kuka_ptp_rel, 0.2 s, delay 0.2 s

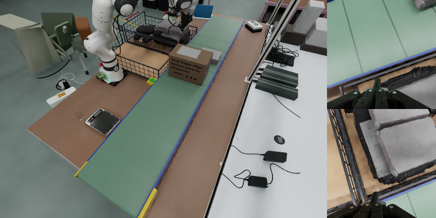R joints 0 29 57 -100 -5 116 -106, 345 26 275, -28 26 -92, 28 94 18, 0. L joints 8 -43 -62 -153 -35 144 -6, 329 231 278, 38 -5 -92, -29 -96 -7, 0. Camera 879 -1129 872, -32 51 -80, 85 52 -1

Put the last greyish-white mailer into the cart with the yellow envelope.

R: PTP_REL {A1 -0.27, A2 -0.68, A3 -3.73, A4 0.65, A5 -0.62, A6 2.65, A7 7.65}
L: PTP_REL {A1 5.79, A2 13.79, A3 -1.32, A4 7.51, A5 6.55, A6 2.13, A7 9.68}
L: GRIP(0.0)
